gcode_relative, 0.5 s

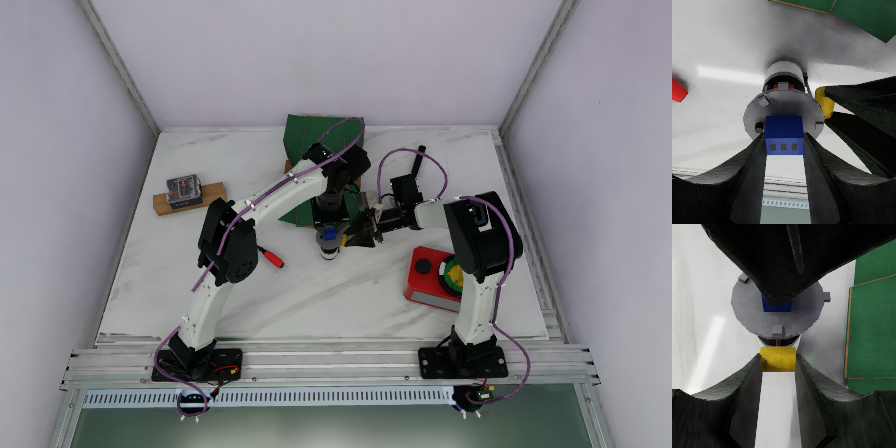R 307 -46 70, -15 96 -22, 99 15 -3, 27. L 307 2 117, 18 5 -98, 15 -99 -3, 30. Camera -184 -6 960, 51 -1 -86, -1 -100 0

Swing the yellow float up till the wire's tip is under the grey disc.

T1 G91 G1 X0.0 Y0.0 Z0.0 A0.0 B0.0 C0.0 S0.0
T2 G91 G1 X-1.1 Y1.6 Z-10.7 A1.1 B0.7 C0.0 S0.0
